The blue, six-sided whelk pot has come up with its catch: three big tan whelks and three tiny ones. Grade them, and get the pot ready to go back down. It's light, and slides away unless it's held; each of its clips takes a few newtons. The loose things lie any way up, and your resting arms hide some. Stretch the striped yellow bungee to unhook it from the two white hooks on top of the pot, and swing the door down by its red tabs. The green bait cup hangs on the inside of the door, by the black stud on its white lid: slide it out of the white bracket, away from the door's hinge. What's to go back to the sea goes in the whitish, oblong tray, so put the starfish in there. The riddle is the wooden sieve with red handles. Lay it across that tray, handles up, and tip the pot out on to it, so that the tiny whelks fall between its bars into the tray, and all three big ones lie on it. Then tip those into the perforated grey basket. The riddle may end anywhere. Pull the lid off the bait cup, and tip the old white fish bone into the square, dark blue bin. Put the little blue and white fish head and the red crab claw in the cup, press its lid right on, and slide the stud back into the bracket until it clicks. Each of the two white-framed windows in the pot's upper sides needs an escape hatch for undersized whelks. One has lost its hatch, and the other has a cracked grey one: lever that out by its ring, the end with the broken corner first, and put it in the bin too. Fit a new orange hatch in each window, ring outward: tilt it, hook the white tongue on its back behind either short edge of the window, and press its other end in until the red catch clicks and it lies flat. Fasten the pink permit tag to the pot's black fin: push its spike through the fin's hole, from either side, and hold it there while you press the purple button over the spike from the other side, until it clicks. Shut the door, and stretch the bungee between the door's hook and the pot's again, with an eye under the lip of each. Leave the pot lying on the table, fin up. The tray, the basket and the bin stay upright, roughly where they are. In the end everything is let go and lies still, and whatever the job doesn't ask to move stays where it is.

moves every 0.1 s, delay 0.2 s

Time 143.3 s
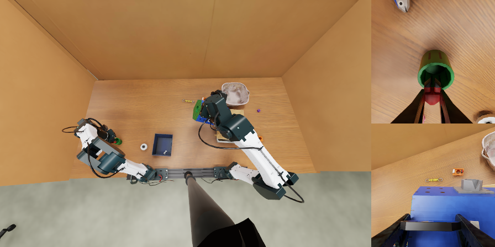C570 R529647326483566573593536489051 L381715295504600497578498562016

R504488499500493515490 L500496503
R504487499500492515490 L500496502
R503486499501492515490 L499496501
R502486500501491515490 L499496501
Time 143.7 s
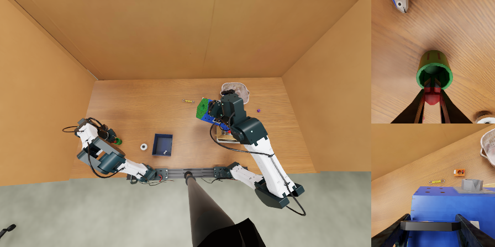C570 R536644325477563574588546487051 L381715295504600497578499562016

R502486499501491516490 L499496501
R502487500501490516490 L499497501
R501487499501490516490 L499498501
R501487499502489516490
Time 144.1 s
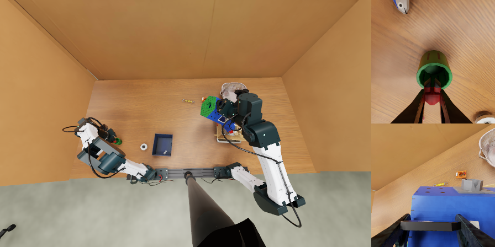C570 R544640325472559576581557486051 L381714295503600497578499562016

R501487499502489517490
R502487499502488517490
R501486499503488517490
R500486499503487517490
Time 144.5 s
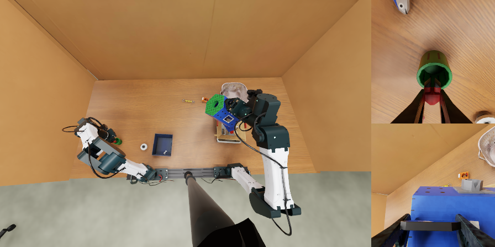C570 R553636324465553577572568486051 L381714295503600497578499562016

R497487499503487516490
R494487499503487514490
R488490500503487511490
R488491500503488510490
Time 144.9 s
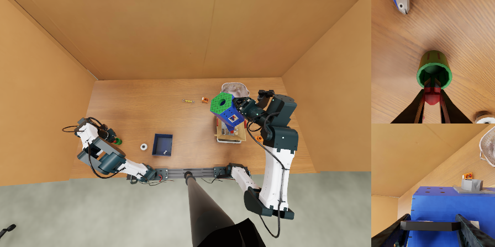C570 R558634324460549578565574487051 L381714295503600497578499562016

R490491501502489510490
R493492501502490510490
R493492502502490510490
R493492502502489510490
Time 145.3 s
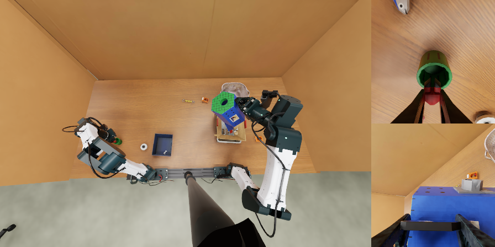C570 R560633323457546578562578489051 L381714295503600497578499562016

R493492502502489510490
R490494503501489508490
R488494503501489507490
R487494504501490506490
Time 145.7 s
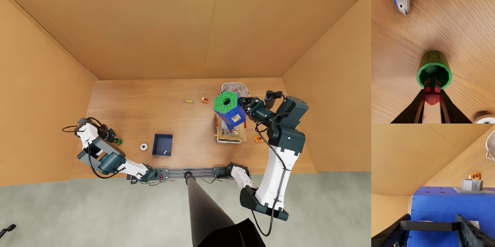C570 R562632323455543578559580490051 L381714295503600497578499562017

R488492504502491506490
R488492504502491506490
R488492504502491506490
R489491503503492505490
